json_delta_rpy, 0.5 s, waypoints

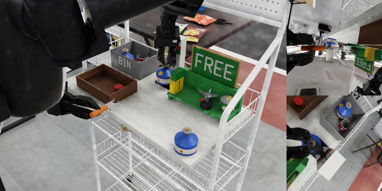R 534 -64 160, 31 25 -92, 64 -77 1, 9. L 182 -69 129, 40 -92 -4, 18 3 98, 17. Camera -295 -693 720, 61 55 -57, 67 -75 0

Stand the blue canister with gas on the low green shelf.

{"right": {"position": {"x": -7.1, "y": 0.4, "z": 30.0}, "rotation": {"roll": 0.0, "pitch": 0.2, "yaw": 0.2}, "grip": 0.00}, "left": {"position": {"x": 0.6, "y": 0.3, "z": -0.6}, "grip": 0.00}}
